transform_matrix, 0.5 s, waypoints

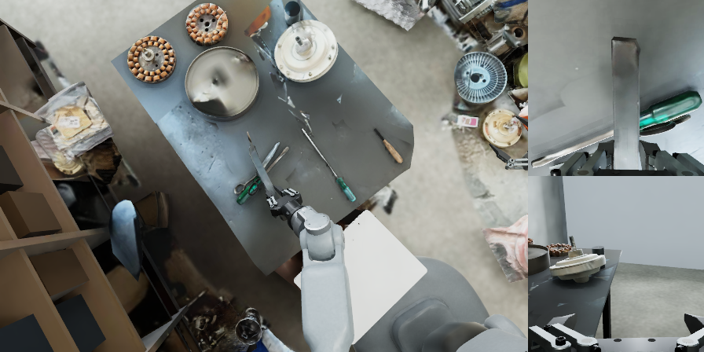R 540 -333 202, 93 24 -27, 25 -97 1, 101. L 722 257 76, 58 11 -81, 7 98 19, 24. Camera 684 300 1266, 7 -4 -100, -51 -86 0
right matrix: 0.261 0.254 0.931 0.540 0.074 -0.967 0.243 -0.333 0.963 0.006 -0.271 0.202; gripper: 0.101
left matrix: -0.812 0.070 0.579 0.722 0.165 0.980 0.113 0.257 -0.559 0.187 -0.807 0.076; gripper: 0.024

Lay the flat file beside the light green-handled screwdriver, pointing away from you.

left matrix: -0.893 -0.023 0.449 0.670 -0.052 0.997 -0.052 0.133 -0.447 -0.069 -0.892 0.062; gripper: 0.000
